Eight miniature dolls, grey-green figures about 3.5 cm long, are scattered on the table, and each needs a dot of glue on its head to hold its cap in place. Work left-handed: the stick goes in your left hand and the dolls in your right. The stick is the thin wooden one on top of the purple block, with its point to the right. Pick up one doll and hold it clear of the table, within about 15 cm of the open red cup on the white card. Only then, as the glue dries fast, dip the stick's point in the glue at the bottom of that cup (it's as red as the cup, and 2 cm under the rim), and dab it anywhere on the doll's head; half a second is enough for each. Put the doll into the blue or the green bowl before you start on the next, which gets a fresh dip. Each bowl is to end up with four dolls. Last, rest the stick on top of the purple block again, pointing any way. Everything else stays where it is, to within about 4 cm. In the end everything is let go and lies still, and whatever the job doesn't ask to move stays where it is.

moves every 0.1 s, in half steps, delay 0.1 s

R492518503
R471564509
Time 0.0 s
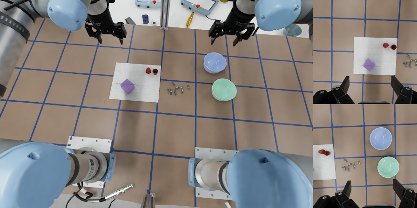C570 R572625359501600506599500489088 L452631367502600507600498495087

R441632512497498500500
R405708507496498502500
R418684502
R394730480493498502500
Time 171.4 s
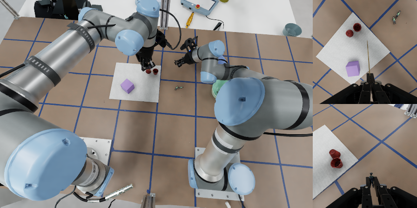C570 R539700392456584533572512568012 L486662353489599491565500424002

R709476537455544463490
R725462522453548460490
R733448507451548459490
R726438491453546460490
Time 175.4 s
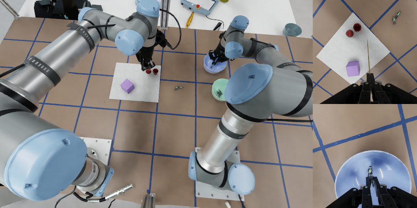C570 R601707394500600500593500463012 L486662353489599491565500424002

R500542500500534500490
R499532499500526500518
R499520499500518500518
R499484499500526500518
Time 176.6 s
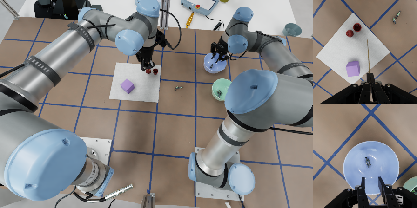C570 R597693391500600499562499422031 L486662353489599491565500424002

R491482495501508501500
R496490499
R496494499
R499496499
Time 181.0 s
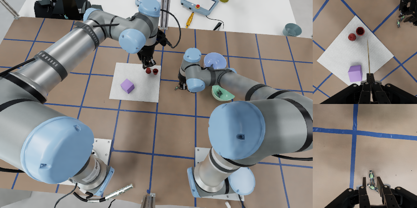C570 R543716355500600500502500400026 L487667359489599491565500424002

R504518498 L505528537
R503514497 L505530537
R503510497 L505528531
R503506497 L503524527
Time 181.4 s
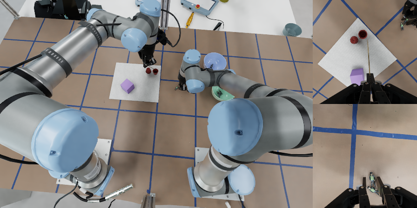C570 R544718355500600500502500400026 L488670363489599491565500424002

R503506497 L503518521
R503504497 L501514517
R503504497500500500475 L501512514
R504502498500500500475 L501510511
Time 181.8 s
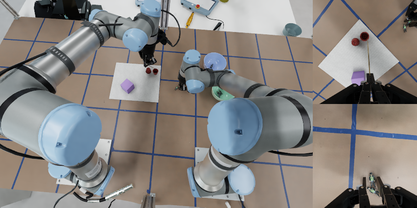C570 R544718355500600500502500400026 L488672366489599491565500424002

R501502499500500500475 L501510511
L502510510
R500490500500500500487 L502510510
R499480501500500500488 L500508508
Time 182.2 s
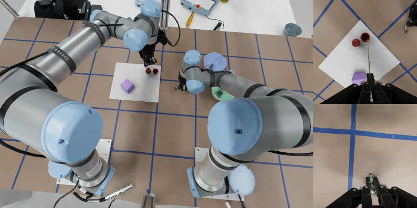C570 R544719355500600500502500400013 L488674367489599491565500424002

R499468501500500500488 L500508508
R499456501500500500488 L500508508
R500450503 L500506508
R499460501500460500490 L500508508
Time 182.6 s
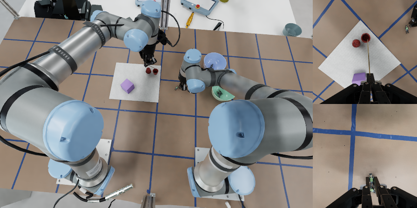C570 R544716355500600499502499400013 L488675367489599491565500424002

R499470501501420501490 L500508508
R499480501501384501490 L500508508
R499488501501360501490 L500508508
R499492501501346501490 L500508508
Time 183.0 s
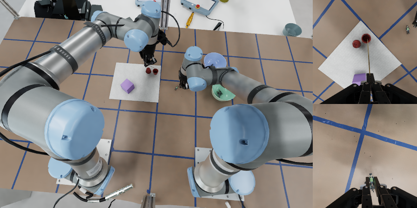C570 R544713355500600499535500406013 L488676368489599491565500424002

R497494503500340500490 L500508508
R497494503500336500490 L500510508
R499494504500336500490 L500510508
R488496505511362497490 L500510508
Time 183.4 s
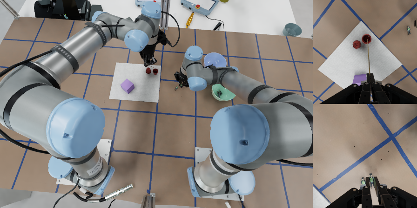C570 R544712355500600499581500442013 L488676369489599491565500424002

R478498507521388495490 L500510508
R468498512531412495490 L502506507
R461496513535428497490 L500504506
R457494512540436498490 L502502504
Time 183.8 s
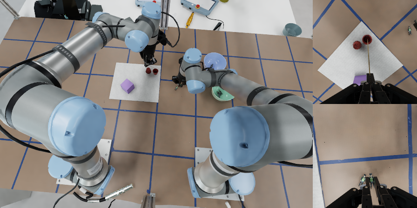C570 R542712356500600508600501493013 L488678370489599491565500424002

R455494514541440502490
R454494512541442505490
R451494513541444508490
R451494513542444510490
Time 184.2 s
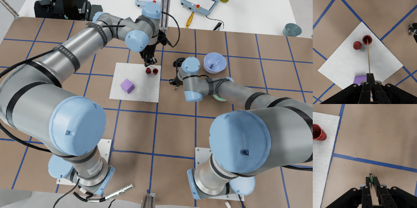C570 R537712357495597524598501518013 L488678370489599491565500424002

R451492513540444512490
R452492511539444513490
R454488512539444516490
R454482510535450515490
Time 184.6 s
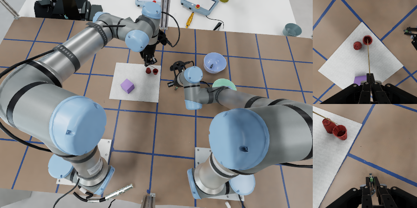C570 R532712359484592536592501538013 L488678370489599491565500424002

R454478510531454517490
R454474510528458517490
R464478508521468513490
R465478509516472512490
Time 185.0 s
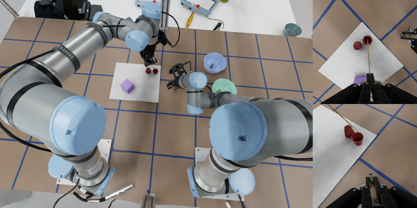C570 R526709360470585543583500556013 L488678370489599491565500424002

R465476509515476511490
R462476509513476512490
R459474509515474513490
R465476509512478511490
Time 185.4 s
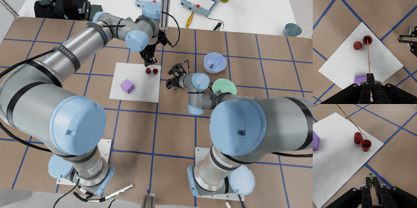C570 R522707361461581545576500565013 L488678370489599491565500424002

R462476509512478511490
R462474509512478511490
R459472509512476514490
R458472511512476514490
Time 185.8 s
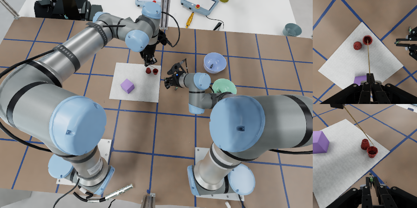C570 R518704362454576545570500572013 L488678370489599491565500424002

R464474510511480512490
R467476510511480512490
R468478509509482511490
R469478507509482511490
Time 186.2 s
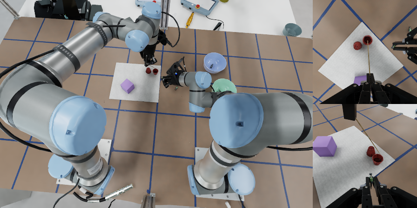C570 R513702363446572544563501578013 L488678370489599491565500424002

R471478509509482511490
R472480507508484510490
R475482507508484510490
R478484507506486508490
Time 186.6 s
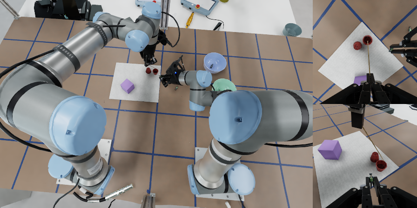C570 R510699363440568542557500582013 L488678370489599491565500424002

R482486505505488507490
R483488504505490507490
R483488504505490507490
R485488502505490507490
